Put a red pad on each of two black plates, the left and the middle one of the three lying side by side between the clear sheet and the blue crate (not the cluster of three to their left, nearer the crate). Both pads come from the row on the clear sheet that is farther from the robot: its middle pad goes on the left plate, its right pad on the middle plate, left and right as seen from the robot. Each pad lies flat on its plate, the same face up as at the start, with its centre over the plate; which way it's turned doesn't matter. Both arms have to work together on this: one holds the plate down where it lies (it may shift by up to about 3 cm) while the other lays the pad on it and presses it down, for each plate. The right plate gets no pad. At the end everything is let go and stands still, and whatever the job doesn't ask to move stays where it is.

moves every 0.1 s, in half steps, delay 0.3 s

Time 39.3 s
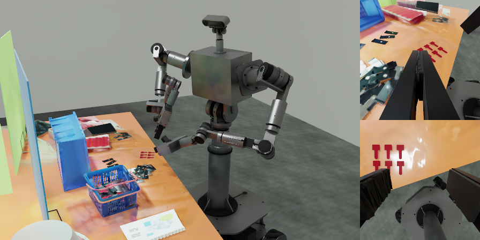C521 R468693704461592498497500600072e477670753 L470693657431544558563497577000e591660593 E500532

B519495507
B518495507
B518494507
B518494506
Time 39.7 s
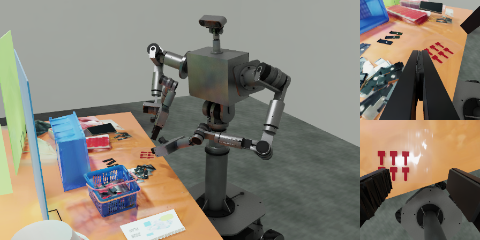C521 R465693701461592498496500600072e473670750 L467693654431544557562497578000e588660591 E500532

B518494507
B518495507
B518495506
B518495507
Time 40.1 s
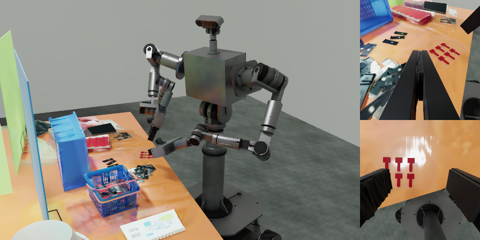C521 R460693697461592497494500600072e468670746 L464693651430544556561497579000e586660590 E500532

B518495507
B518495507
B519495507
B519495506
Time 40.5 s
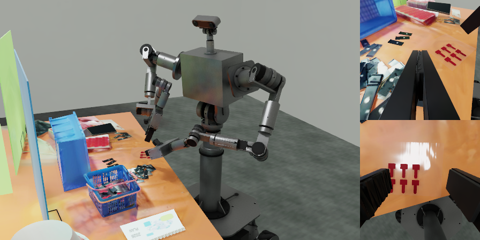C521 R456693694461592497493500600072e463670743 L460693647429544555560497580000e583660588 E500532

B519495506
B518495506
B518495507
B518495507
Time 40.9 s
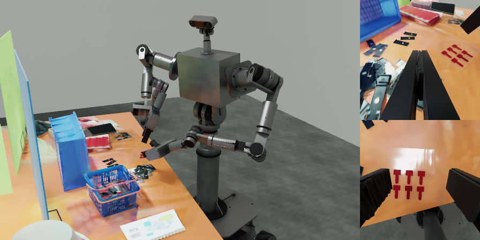C521 R452693690462592496492500600072e459670740 L457693644429544554559497581000e581660586 E500532

B518495507
B518495507
B514496505
B509498503
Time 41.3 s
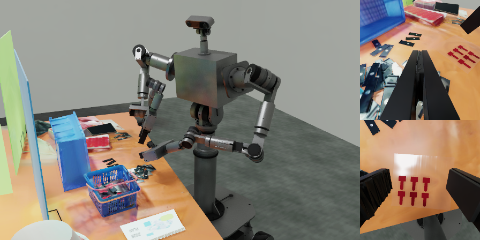C521 R448693687462592496490500600072e454670736 L454693640428544553558497581000e578660584 E500532

hold
hold
hold
hold
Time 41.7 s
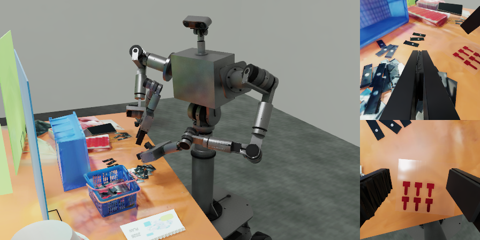C521 R446693684462592495489500599072e451670734 L451693638427544553557497582000e576660583 E500532

R504514502502502493460 L494508503
R508526500502504487460 L490514507
R515544502504506480470e487508518 L484524512
R521556502502508473482e481510523 L477530516
R517552503502508476493 L478528518
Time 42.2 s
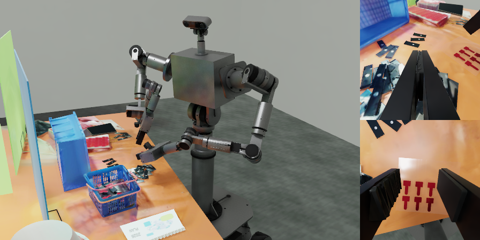C521 R446694684464593496490500599041e451671734 L450693638427544553557497582000e575660583 E500532

R515546505504508477500 L481524515499500499500
R511534503503506483500e480506513 L487518509
R508524503502504490500e467504506 L490512507
R500510500 L496506504
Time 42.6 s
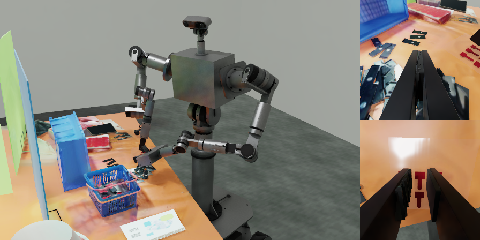C521 R450704684481598499495500600019e449672739 L446699641427544552557497582000e571661586 E500532

R500502500
hold
hold
R500504500
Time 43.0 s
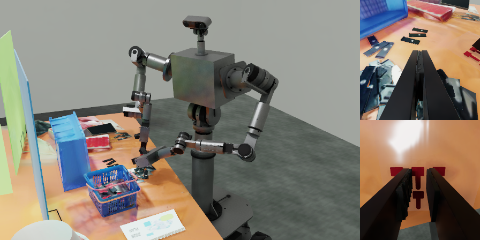C521 R451709684487599500498499600018e446673740 L445701642427545552557497582000e569662588 E500532

R500506500
R501508499499500499500
R500508497e468500497
R500506500e461500493
R496504498
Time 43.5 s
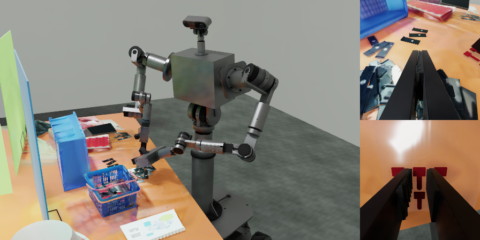C521 R451709684487599500498500600018e446673740 L445701642427545552557497582000e569662588 E500532

R499506499
R500508500
R500508500e479500498
R500506500e473498495
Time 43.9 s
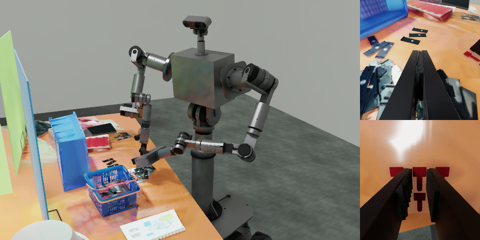C521 R452711684488599499498500600018e441673740 L445701642427545552557497582000e569662588 E500532

R497506500
R500506500
R500506500
R500506500
